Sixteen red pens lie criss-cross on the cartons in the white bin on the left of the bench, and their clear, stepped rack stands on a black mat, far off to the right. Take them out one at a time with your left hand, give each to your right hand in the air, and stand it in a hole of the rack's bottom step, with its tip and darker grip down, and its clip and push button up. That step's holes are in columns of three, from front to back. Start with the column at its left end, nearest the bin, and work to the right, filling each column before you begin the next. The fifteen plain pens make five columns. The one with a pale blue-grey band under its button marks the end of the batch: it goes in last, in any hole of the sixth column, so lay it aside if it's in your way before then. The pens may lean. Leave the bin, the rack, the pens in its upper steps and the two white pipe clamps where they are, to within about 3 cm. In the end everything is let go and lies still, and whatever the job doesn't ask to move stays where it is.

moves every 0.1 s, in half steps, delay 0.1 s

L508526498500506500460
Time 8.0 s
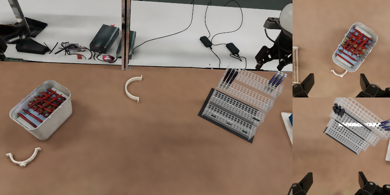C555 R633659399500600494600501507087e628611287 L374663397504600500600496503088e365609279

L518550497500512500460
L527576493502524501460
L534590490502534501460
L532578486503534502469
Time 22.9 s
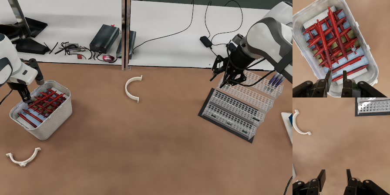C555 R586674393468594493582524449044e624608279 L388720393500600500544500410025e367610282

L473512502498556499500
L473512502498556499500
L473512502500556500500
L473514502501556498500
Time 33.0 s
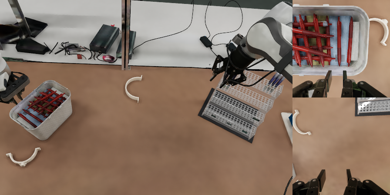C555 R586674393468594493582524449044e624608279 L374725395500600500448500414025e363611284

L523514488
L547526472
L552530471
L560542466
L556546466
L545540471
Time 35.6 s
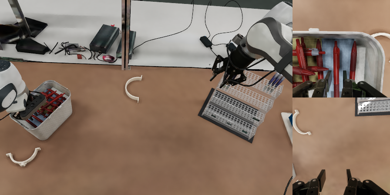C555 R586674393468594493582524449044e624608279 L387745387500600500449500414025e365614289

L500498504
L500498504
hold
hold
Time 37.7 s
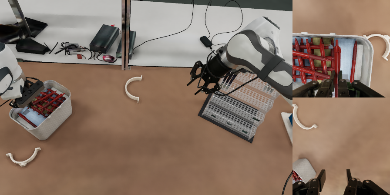C555 R561682389453588492561525425044e622608278 L392723389500600501451501413009e367610279

R451504480493522512500 L608468476497484475492
R453504481493522512500 L608472476497482475492
R452504483493524512500 L607474478497482475492
R452504483493524512500 L606476479497482475492
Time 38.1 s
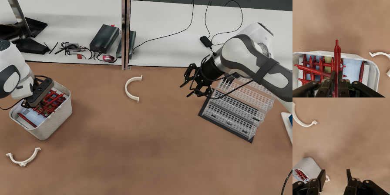C555 R553683387448585492552524418044e621608278 L407720387510599501457505410009e369609278

R452504483492522514500 L606476482498482473492
R453504481492522514500 L607478485498480473492
R454504484492522514500 L608480488498480473492
R455506485491522511500 L608482490498480473492
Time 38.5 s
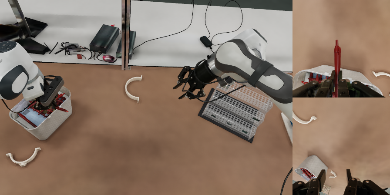C555 R546685386442581492543522412044e620608277 L422718384520598500466507406009e371609278

R454506484491522511500 L610484491498480473492
R453506486490522513500 L612486493496480472492
R453506486490522513500 L611490494496480472492
R453508488490522513500 L613492495494480471492
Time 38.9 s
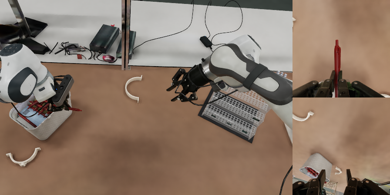C555 R539687383438578493534518408044e620608277 L436716382530595501475509404009e372609278

R455510489488522512500 L613492498494480471492
R454510491488522512500 L612490500493482473492
R453512493488520512500 L612490500493482473492
R452514494487520513500 L612488500491480472492
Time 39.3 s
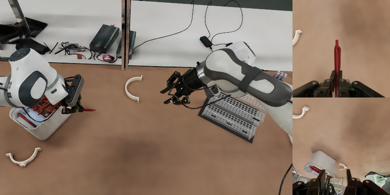C555 R532688381433574494524514404044e619608277 L451715381540592501483509402009e374610280

R451516496487520513500 L612488500491480472492
R452520499486520512500 L612488500491480472492
R451522501486520512500 L612486500491482472492
R450524502486520512500 L611486501491482472492
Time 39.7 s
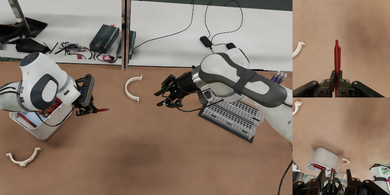C555 R526690379428570494516508402044e618609277 L467714379549587502492507401009e376612283

R445526502487518511500 L611486501491482472492
R443530501488518509500 L611486501489482472492
R441532502488516509500 L608488502489482472492
R442534503491512507500 L603488503490486478492
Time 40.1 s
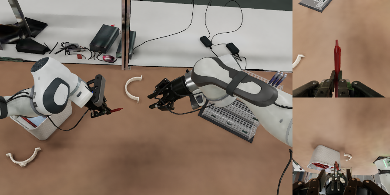C555 R518694378425566494509501400044e616610280 L482713378558581502499503400009e379614287

R449534504495508504500 L590488505494488483492
R454530507498508503500 L579488505495490485492
R463520511501506503500 L559488507497492489492
R466518514501506503500 L537490508498494492492
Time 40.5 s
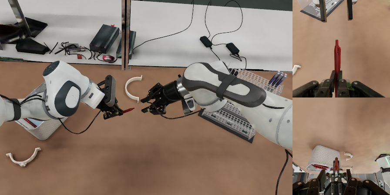C555 R512699377425565494507499400044e614611282 L493712377562578502502501400009e381616291

R467514515 L520492510498494492492
R468514518501504503500 L510494511499494495492
R468512518 L505494510499494495492
R468512518501504505500 L505494510499494495492
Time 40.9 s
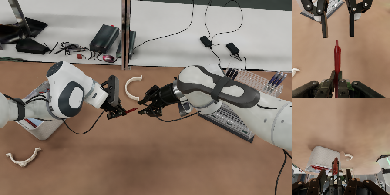C555 R509701376425566494507499400044e613611284 L495712377563578502502500400009e382617292

R470512519501504505500 L507494509500496496492
R471512517502504504500 L505496508499496495492
R473510519 L505496503
R475506518 L504498500
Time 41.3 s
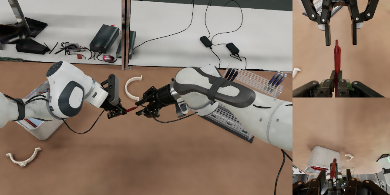C555 R507703376425566494506498400044e612612285 L495711378564577503505500400009e382617292

R480502518
R484500519
R486498520
R487498518
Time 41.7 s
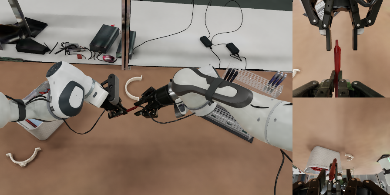C555 R506704376425565495506499400044e611612286 L495711378564576503505499400009e382617292

R486500515
R491502511
R496502507
hold
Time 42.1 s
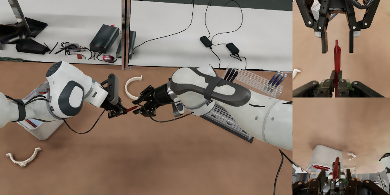C555 R504704378424564496505500400044e611613287 L495711378565576503505499400009e382617292

hold
R503498499
R504498498
R504498498
R504498498
R502498497
R502498497
R500498496
R502498497
R502498497500500500460
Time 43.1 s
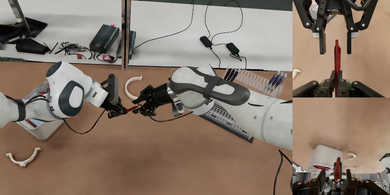C555 R504704379424564496505500400044e610613288 L495711378565576503505499400009e382617292

R502498497500500500460
R502498497500500500460
R502498497500500500474
R502498497500500500489
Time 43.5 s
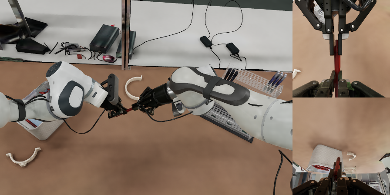C555 R504704379423564496505500400010e610613288 L495711378565576503505500400009e382617292

R504498498500500500491
R504498498500500500491
R504498498500500500491
R504498498
R504498498
R504498498
R504498498
R504498498
R504498498
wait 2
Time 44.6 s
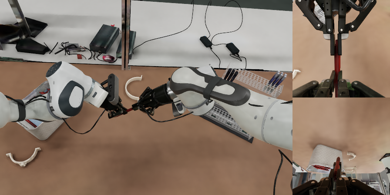C555 R504704379423564496505500400009e610613288 L496711378565576503505500400009e382617292

L497500501502500501517
L497502501502500501517
L483488501502500501517
L468476502502500501507
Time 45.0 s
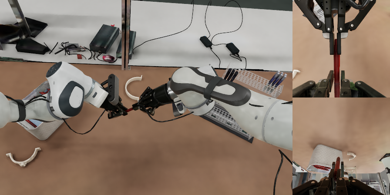C555 R505703379423564497505500400009e611613287 L496711378565576502504499400022e382617292

R522492502 L440468503
R546482504 L415464502
R575478515495504490491 L400472500503504507500
R592480522491508480491 L394480497505506510500
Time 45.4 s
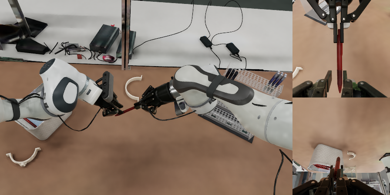C555 R509701380423564497504500400009e612612286 L487709380565576502504499400025e379615290

R588488520489510475491 L410486495506506513500
R585496521486514468491 L410496495508508514500
R584504523485516463491 L406502497510510518500
R568508520486514466491 L418504497509508517500
